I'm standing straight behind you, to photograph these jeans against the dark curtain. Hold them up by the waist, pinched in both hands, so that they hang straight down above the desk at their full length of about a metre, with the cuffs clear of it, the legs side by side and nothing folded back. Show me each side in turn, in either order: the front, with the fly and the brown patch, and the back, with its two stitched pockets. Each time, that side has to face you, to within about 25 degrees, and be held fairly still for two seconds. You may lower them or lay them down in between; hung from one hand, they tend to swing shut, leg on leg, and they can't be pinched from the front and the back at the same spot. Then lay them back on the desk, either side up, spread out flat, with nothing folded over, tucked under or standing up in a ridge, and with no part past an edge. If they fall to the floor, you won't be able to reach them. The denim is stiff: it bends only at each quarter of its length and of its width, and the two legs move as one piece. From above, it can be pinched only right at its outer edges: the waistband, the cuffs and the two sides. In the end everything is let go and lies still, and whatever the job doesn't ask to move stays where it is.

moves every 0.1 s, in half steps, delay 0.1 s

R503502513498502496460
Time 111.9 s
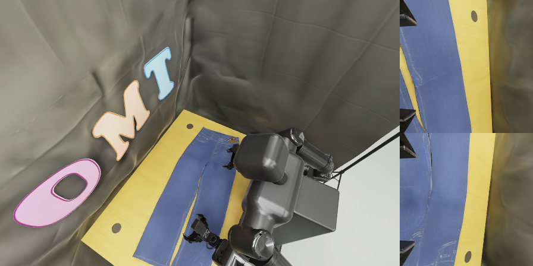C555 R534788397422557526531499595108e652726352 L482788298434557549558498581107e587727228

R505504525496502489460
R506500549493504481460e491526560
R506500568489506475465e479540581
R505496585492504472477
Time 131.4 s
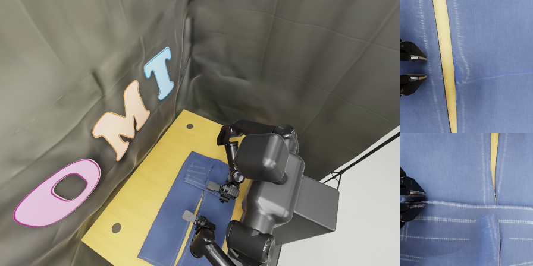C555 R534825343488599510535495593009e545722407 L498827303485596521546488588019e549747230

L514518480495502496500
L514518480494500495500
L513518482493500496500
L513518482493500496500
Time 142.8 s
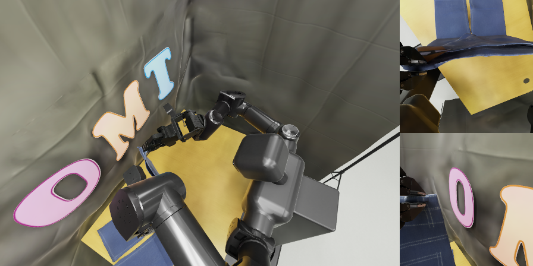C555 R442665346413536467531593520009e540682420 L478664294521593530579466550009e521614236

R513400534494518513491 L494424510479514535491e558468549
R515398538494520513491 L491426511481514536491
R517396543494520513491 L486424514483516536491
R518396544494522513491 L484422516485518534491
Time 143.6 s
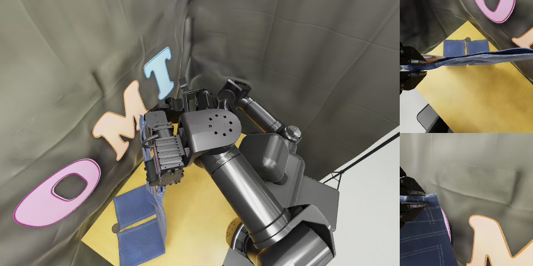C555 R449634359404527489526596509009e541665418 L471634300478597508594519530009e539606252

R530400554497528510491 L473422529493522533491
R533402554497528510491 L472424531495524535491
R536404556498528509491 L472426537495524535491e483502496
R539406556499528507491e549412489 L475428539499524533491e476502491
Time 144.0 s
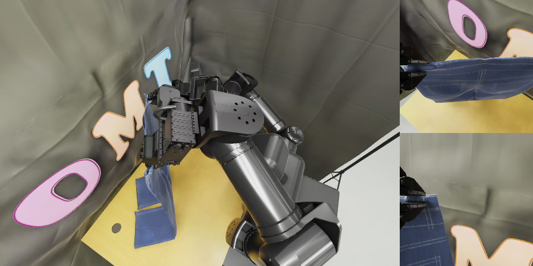C555 R455618369403524507524597504009e545651416 L465618306455589508589544512009e541606254

R542410559498530506491e558408486 L477432546502526533491
R548408558501530506491 L477432546502526533491
R549412557500528503491 L480434549502526533491
R550416555499528502491 L479436550504526532491
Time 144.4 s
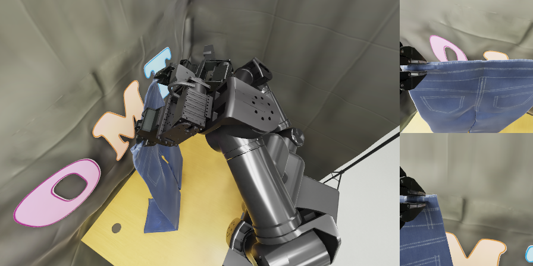C555 R462604380407525526525597499009e554635413 L460604316437576518576565495009e537606253

R550418555498528499491e561428468 L482436553506524534491e466506487
R550420552498528499491e563430462 L484438554509524533491e462506489
R554424550501528498491 L485442555511524530491
R548430545500526497491 L488446552510522529491
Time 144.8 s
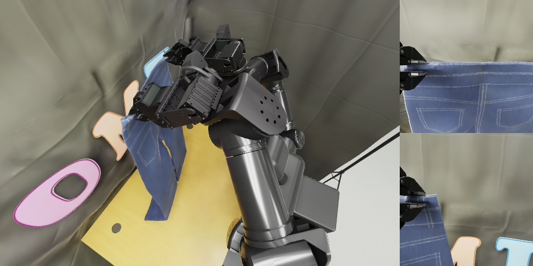C555 R471591390415529543529595493009e564623406 L457591329425557534556582485009e531607252

R538438539498522499491 L483448546508518525491
R533442535498518499491 L481452541509516520491
R516454524500512500491 L478464526507510514491
R500464516502506501491 L477474512505504507491
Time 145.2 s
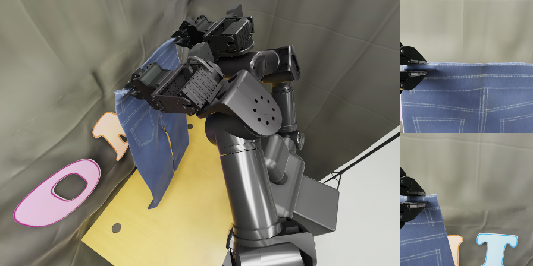C555 R478581398423534554532594487009e569616399 L454581339423542547539591483009e527607253

R492476509 L479484503
R494482508 L483488499
R497488503 L488492495
R502492501 L492496494
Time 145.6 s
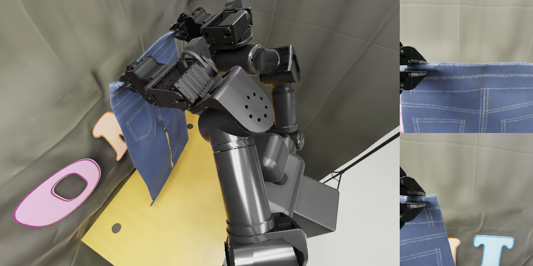C555 R476578400424534555532594487009e568615397 L452579342423540549537591483009e525608255

R503492500 L494496492
R503492500 L494496492
R503492500 L494496492
R503492500 L494496492
R503492500 L494496492
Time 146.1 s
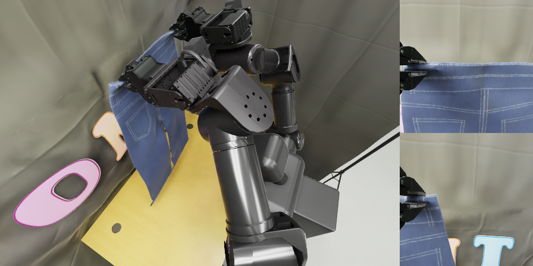C555 R476578400424534555532594487009e568615397 L452579342423540549537591483009e525608255

R503494500 L494498495
R502494501 L494498495
R502496501 L494498495
R503496503 L495498496
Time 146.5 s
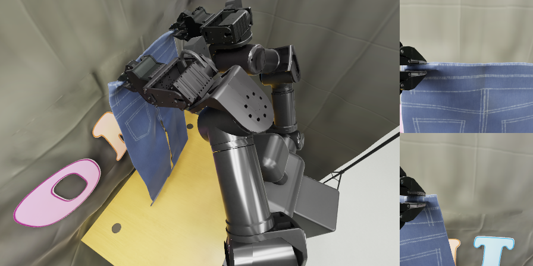C555 R476577400423533555532594487009e568615396 L452578341423540549537591483009e525607255

R503496503 L495500496
R503496503 L497500495
R503496503 L497500495
R503496503 L495500496
R503496503 L495500496
R503496503 L495500496
R503496503 L495500496
R503496503 L495500496
R503496503 L495498496
R503494503 L495496496
R503492503 L495494496
R503490503 L495494496
R502490501 L495494496
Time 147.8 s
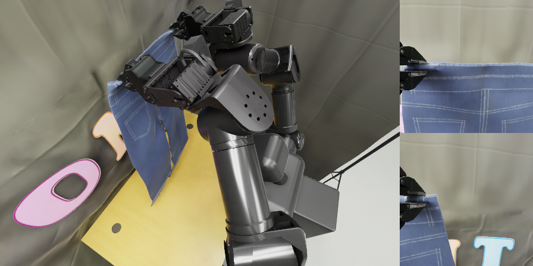C555 R476577400423533555532594487009e568615396 L452578341423540549537591484009e525607255

R503492503 L497494497
R503492503 L497494497
R503492503 L497494497
R503492503 L495494496
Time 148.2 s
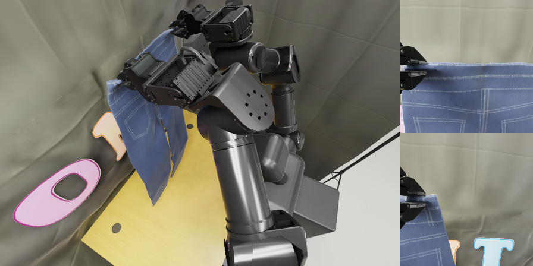C555 R476576400423533555531594487009e568615395 L452577341423540549537591484009e525607256

R503492503 L495494496
R502490501 L495492496
R502490501 L497492497e486502507
R503480503 L497482497e486502514
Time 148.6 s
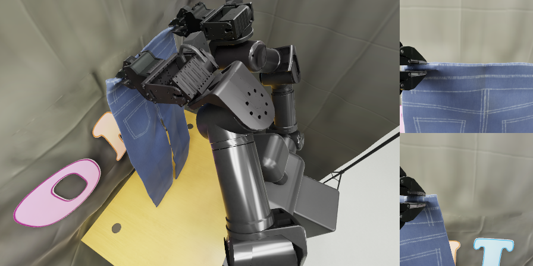C555 R476574400423533555532594487009e568615394 L451576341422540549537592484009e525607257

R502472504 L498474499
R505466504 L498466499
R505468504 L498466499
R503472503 L497472497
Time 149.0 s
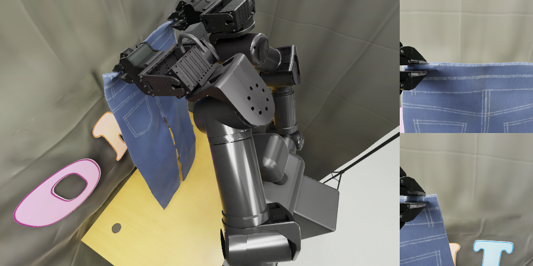C555 R476570400423533555532594488009e567614391 L451571341423540549537591483009e523607260

R502478501 L497478497
R502488501 L497488497
R503494503 L497494497
R503496503 L497498497
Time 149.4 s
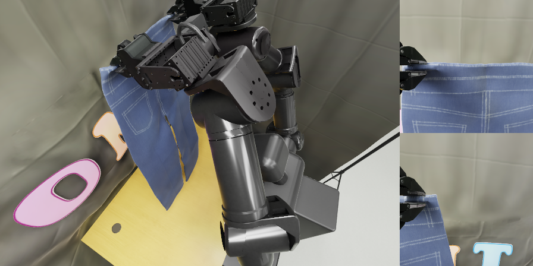C555 R476566400423533555531594487009e566613388 L451568341423540549537591484009e523607263

R503496503 L497498497
R503498503 L497498497
R503498503 L497498497
R503498503 L497498497
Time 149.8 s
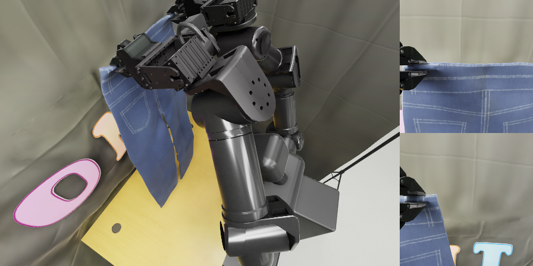C555 R476566400423533555532594487009e566613388 L451568341423540549537591484009e523607264

R503498503
R503498503
R503498503
R503498503
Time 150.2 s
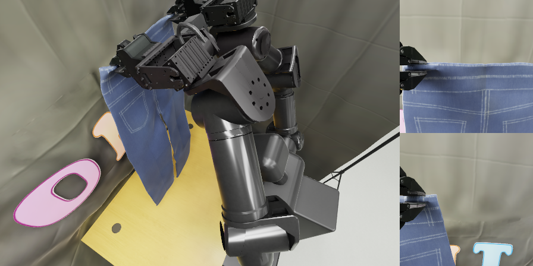C555 R476566400423533555532594487009e566613388 L451568341423540549537591484009e523607264

R503498503
R503498503
R503496503
R503496503
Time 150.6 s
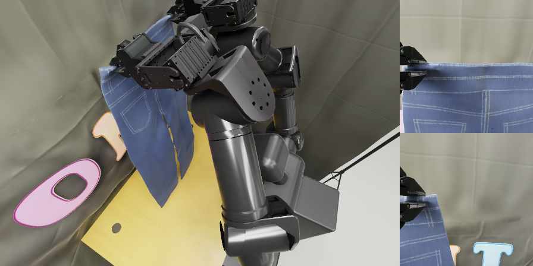C555 R476566400423533555532594487009e566613388 L451568341423540549537591484009e523607264

R503498503
R503498503
R503498503
R503498503
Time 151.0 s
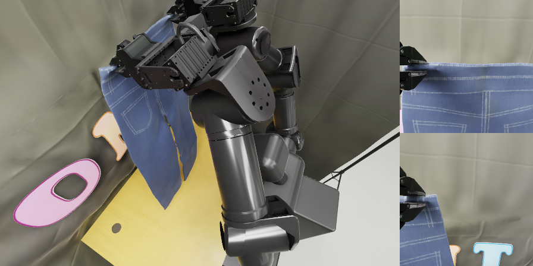C555 R476566400423533555532594487009e566613388 L451568341422540549537591484009e523607264

R502498504
R502498504
R503498503
R503498503
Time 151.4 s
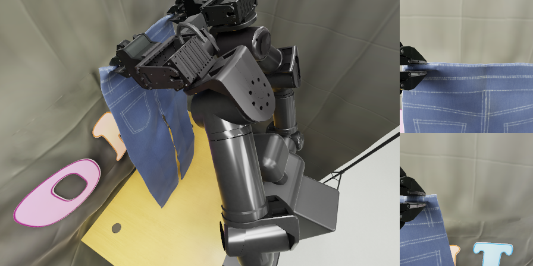C555 R476566400423533555532594487009e566613388 L451568341422540549537591484009e523607264

R502498504
R502498504
R502498504
R502498504
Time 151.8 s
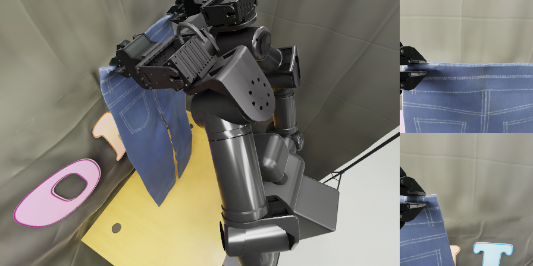C555 R476566400423533555532594487009e566613388 L451568341422540549537591484009e523607264

R502498504
R502498504
R502498504
R502498504
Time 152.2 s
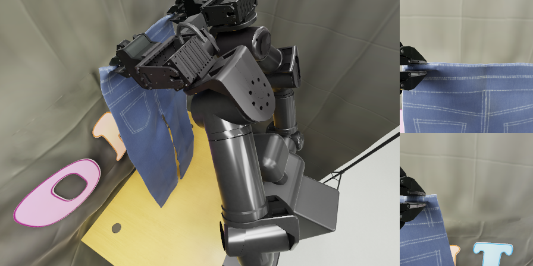C555 R476566400423533555532594487009e566613388 L451568341422540549537591484009e523607264

R502498504
R502498504
R502498504
R502498504
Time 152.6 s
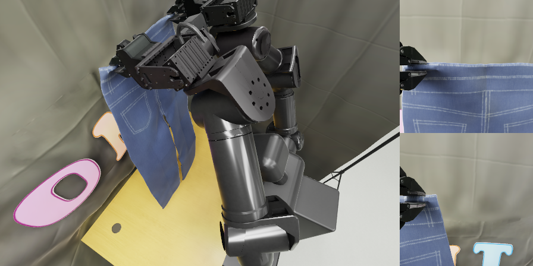C555 R476566400423533555532594487009e566613388 L451568341422540549537591484009e523607264

R502498504
R502498504
R502498504
R502498504
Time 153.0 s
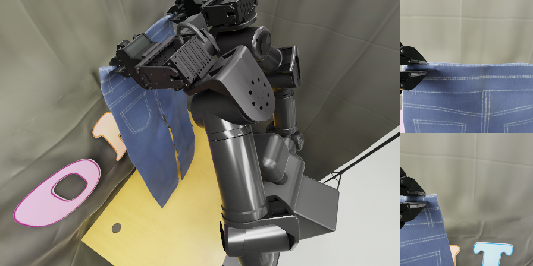C555 R476566400423533555532594487009e566613388 L451568341422540549537591484009e523607264

R502498504
R502498504
R502498504
R502498504
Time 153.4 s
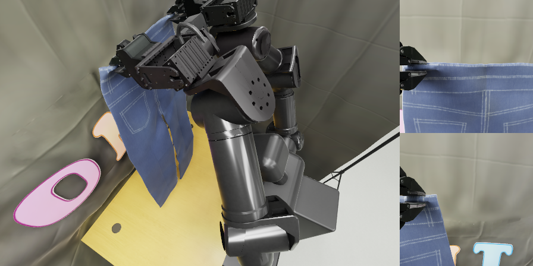C555 R476566400423533555532594487009e566613388 L451568341422540549537591484009e523607264

R502498504
R502498504
R502498504
R502498504
R502498504
R502498504
R502498504
R503498503
R502498504
R502498504
R502498504
R502498504
R502498504
R503498503
R503498503
R502498504
R502498504
R502498504
R502498504
R502498504
R502498504
R502498504
R502498504
R502498504
R502498504
R502500507500500503491 L500500503
R503504513 L499504507
R500510521502500507491 L500510516500498500491
R500514528502500510491 L502516523
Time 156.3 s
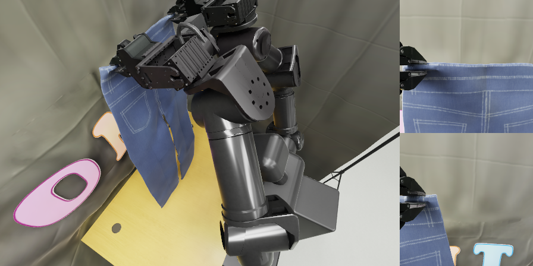C555 R476567401422531555530595488009e567614390 L451568342422540548537592484009e523607264

R497520534502498510491 L504522527498498499491
R493522533504498511491 L501524527
R488524529504498511491 L495526522500498497491
R484526523502498510491 L489528517498496496491e479506506
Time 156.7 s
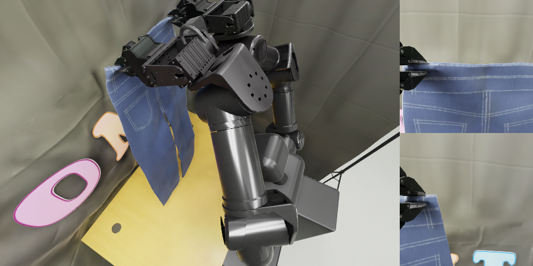C555 R475571406419523554522597492009e568617400 L451572347421540547538591485009e523607266

R477526515502498507491 L482528509e476506504
R473524511501498506491 L478530505499500494491
R472522503 L477526494499498494492
R470524498500498503491 L474526491498496493492
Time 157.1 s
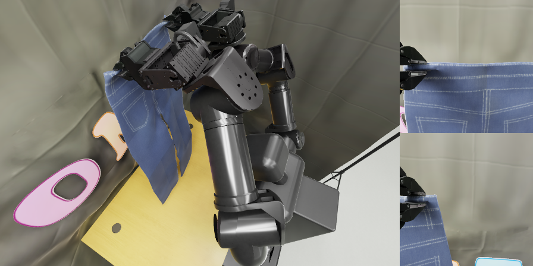C555 R470575408417519553518598494009e567620404 L448576348421542545539591485009e520608266

R468522492e471520507 L470526486498496493492
R468522489499498502491e469518503 L470524483498496493492
R462526486499496502491 L468526479498496493492
R459530484499496502491 L465530479496496492492e471510488
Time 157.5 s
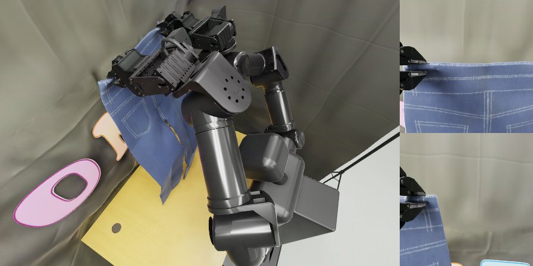C555 R464579406416517552516599495009e561623405 L442581345422545543543589485009e517609265

R459532481498496499491 L464532475496496492492e469512487
R457536480497496497491 L467534477499498489491
R454542477497494497491 L466540472496496486491
R448552472497494497491 L463546466494494485491
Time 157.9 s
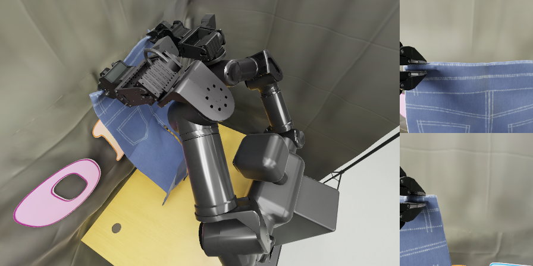C555 R456584402415515550515599496009e556626403 L436587340424551540549586484009e513610263

R448562469497492497491 L465556463494492479491
R450564469498490499491 L469562459494490476491
R458576470498488499491e463550519 L482576459493488471491
R462588468498486499491e463558526 L493588458491486464491
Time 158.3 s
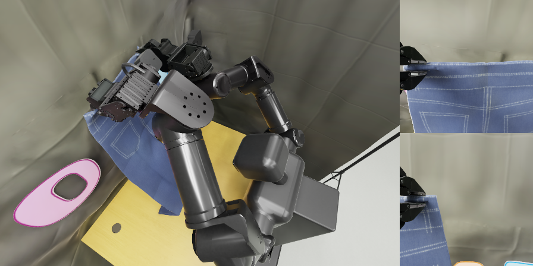C555 R445597394411516543517599497009e549633405 L430600332432566531565574484009e509612261

R472596471496484499491 L511596462492484460491
R485596474496484499491 L522598464492484460491
R499594476498482499491 L540596468494484461492
R506594477497482497491 L550594469495482459492
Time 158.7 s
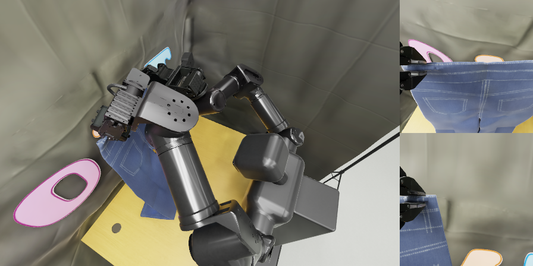C555 R440615388407518533518598499009e545643410 L433618325448583521583555490009e508613260

R516592477497482495491 L564594470496482461492
R523590472497480495491 L571594468498482462491
R524586471497480495491 L577590468498482465492
R526588469498480493491 L577588468500482466492
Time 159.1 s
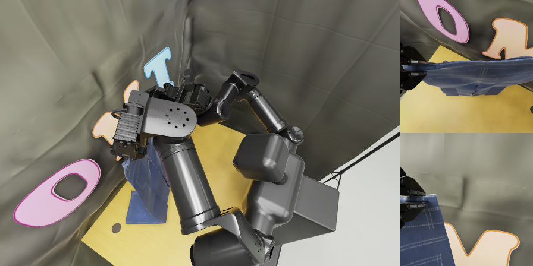C555 R444634382404521519522598501010e546655419 L446637318471595515596529503009e509613255

R521594465499478492491e507574532 L577592468501480464491
R513610459499474486490e505582528 L579608467499480460491e502506470
R500600456498474490490 L568596468503478466491e494512466
R491600451499474492491 L556592464506476468491
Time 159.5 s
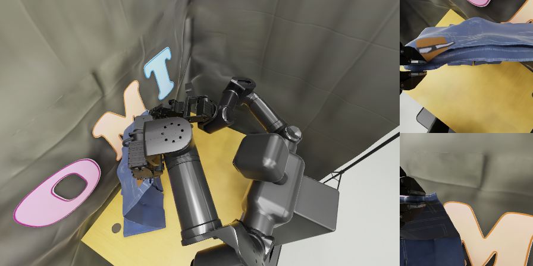C555 R447652373403526503526596506010e548669425 L460656311493599514598504519009e509615248

R476596454498476493491 L538590470507478470492
R466586456498478496490 L525580474506480471492
R458580457498478496491 L512574473506480474492
R453580456498480496491 L508574475508480475492e505506478
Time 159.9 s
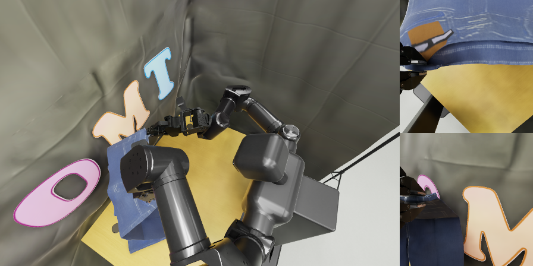C555 R440671362405528484526596512010e547682426 L466675303510597520591483537009e506618241

R457570464498484496491 L505562481508482481492e514498486
R464558468498486496491 L503550481504486485492
R474538481497492497491 L505534488503492490492
R482526487498496499491e492526488 L507526495502496491492e515488507
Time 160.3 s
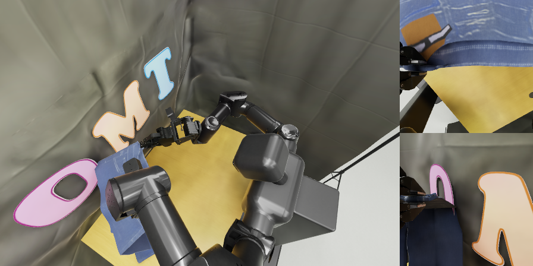C555 R433682356408529474526596515010e545689423 L464685300517595526585472546009e506619238

R491512495e495520493 L510512501501498493492e518484513
R497506497 L513504500
L513502503
L513502503
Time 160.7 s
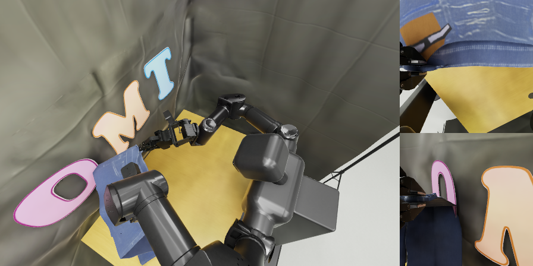C555 R432684355408529473526595515009e544691422 L464686299518595527583471547009e508618239

R499498502 L512502505
R497498503 L510502503
R497498503 L510502503
R497498503 L510502503
R497498503 L510502503
R500498503 L509502502
R499498504 L507502504
R499496504 L507502504
R499496504 L509502502
R497496503 L507500504
R499498502 L507500504
R499484502 L506488499499502502492
R498472499 L503476497495504506492
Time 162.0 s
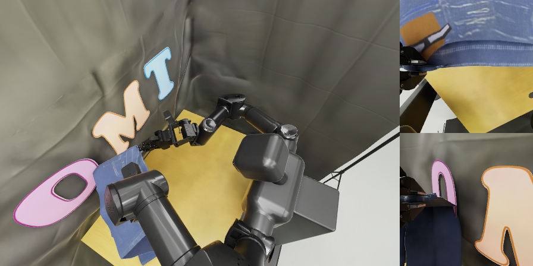C555 R432684354408529473526595515009e543690422 L464686299518595526583471547009e509617240

R497442497496506502491 L496450492493506515492e541472519
R497424495496508505491 L492432488491508521491e556466523
R498408490498508506491 L488418483487508525491
R496404492496508505491 L487414481487508525491
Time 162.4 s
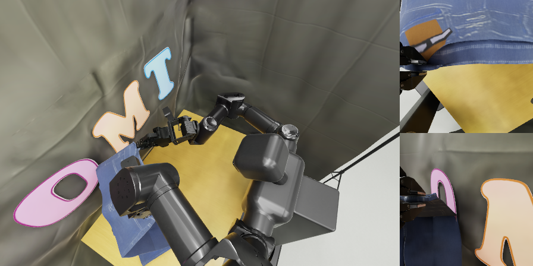C555 R432674353407528475525596514009e541686420 L462675296508598520588483545009e516614242

R496398492495510506491 L489410485487508528491
R496398492496510505491 L489410485488508529491e569474526
R498394490498510506491 L487406484488508529491e572476526
R499390489496508507491 L482404475488506529491
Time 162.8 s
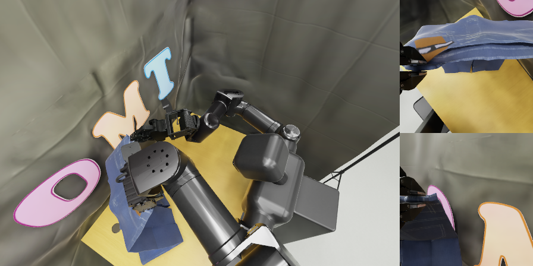C555 R431655350405526481524596511009e536676414 L459656292489599510592506540009e526609245

R498402490496508505491 L485416480489506525491
R498414493496508505491 L489426485491506524491
R499428494496506505491 L489438488493506520491
R501436496497506503491 L491444489494506516491
